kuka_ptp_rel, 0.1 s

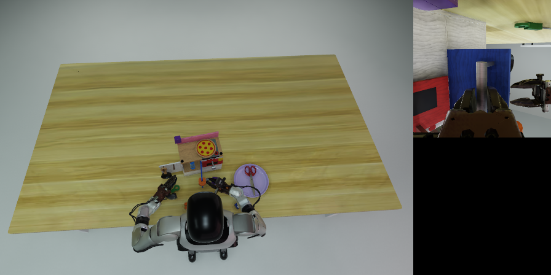R joints -2 -27 30 11 20 -15 36, 254 -16 111, 49 85 -17, -87 50 0, 11. L joints 12 47 -9 6 64 -36 32, 257 151 167, 77 -64 1, -1 0 100, 31. Camera -110 -7 1299, 46 -1 -89, -4 -100 -1

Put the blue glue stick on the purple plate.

R: GRIP(0.0)
L: GRIP(31.6)
